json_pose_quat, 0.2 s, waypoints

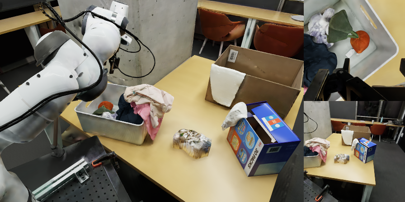R 491 535 310, -28 9 -95, -12 98 13, 82. Camera 226 -446 870, 38 69 -62, 88 -48 0
{"arm": {"position": [0.491, 0.535, 0.310], "rotation": [0.140, 0.070, -0.986, -0.055], "gripper": 0.082}}

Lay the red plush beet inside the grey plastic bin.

{"done": true}
